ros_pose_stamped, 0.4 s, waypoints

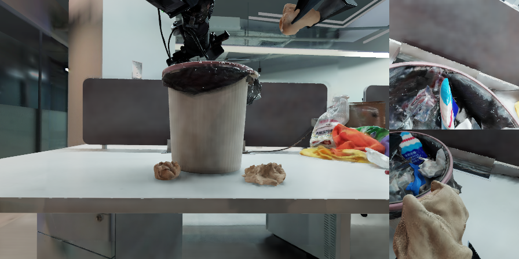R 390 -226 337, 81 35 -48, 40 -92 0, 42. L 553 -11 288, 96 -4 -29, 10 -88 46, 50. Camera -47 -18 112, 100 3 -1, 3 -100 2
right_pose: {position: {x: 0.3899, y: -0.2263, z: 0.3372}, orientation: {x: -0.841, y: -0.175, z: -0.501, w: 0.104}}
right_gripper: {position: 0.0417}
left_pose: {position: {x: 0.5526, y: -0.0114, z: 0.2879}, orientation: {x: 0.782, y: 0.182, z: 0.575, w: 0.159}}
left_gripper: {position: 0.0500}

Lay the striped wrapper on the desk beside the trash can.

right_pose: {position: {x: 0.3900, y: -0.2263, z: 0.3372}, orientation: {x: -0.841, y: -0.175, z: -0.501, w: 0.104}}
right_gripper: {position: 0.0000}
left_pose: {position: {x: 0.5573, y: -0.0203, z: 0.2792}, orientation: {x: 0.785, y: 0.168, z: 0.569, w: 0.175}}
left_gripper: {position: 0.0498}
